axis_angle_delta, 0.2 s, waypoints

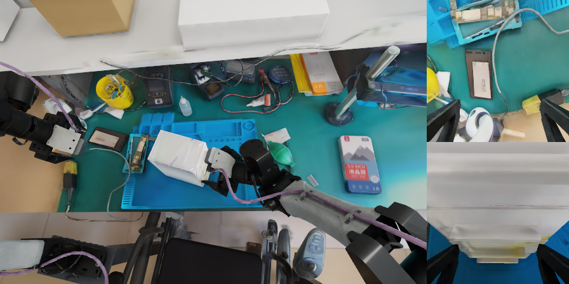R 303 52 77, 10 88 -47, 99 -11 0, 76. L 300 432 164, 13 -14 -98, -98 12 -15, 80. Camera 141 -45 698, 37 15 -92, 17 -98 -9

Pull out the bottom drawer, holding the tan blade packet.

right position: 0.1 0.5 -0.9; rotation: -0.56 0.44 -0.70 1.3; gripper: 7.6
left position: 0.0 0.0 0.1; rotation: -0.26 0.83 0.50 0.5; gripper: 8.0
